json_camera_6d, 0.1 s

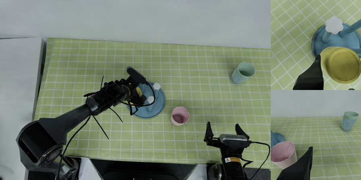R 336 141 810, 7 -73 68, 100 7 -2, 100. L 0 11 877, 32 0 95, 75 62 -25, 77. Camera 945, 0 -38 -92
{"right": {"position": [0.336, 0.141, 0.810], "rotation": [0.030, -0.680, -0.733, 0.997, 0.070, -0.024], "gripper": 0.100}, "left": {"position": [0.000, 0.011, 0.877], "rotation": [0.584, -0.788, -0.194, 0.747, 0.615, -0.251], "gripper": 0.077}}

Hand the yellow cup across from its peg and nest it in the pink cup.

{"right": {"position": [0.336, 0.141, 0.810], "rotation": [0.030, -0.680, -0.733, 0.997, 0.070, -0.024], "gripper": 0.100}, "left": {"position": [-0.001, 0.012, 0.879], "rotation": [0.575, -0.794, -0.195, 0.752, 0.607, -0.255], "gripper": 0.076}}
